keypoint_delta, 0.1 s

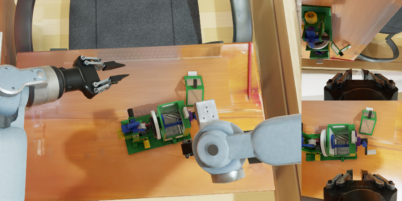R 109 1013 215, -5 98 21, 98 0 20, 20. L -63 907 366, 74 57 37, -38 -10 92, 24. Camera 1099, 0 95 31, 100 0 0

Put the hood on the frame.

R527472511499502490509503486 L500500500498500504501501496
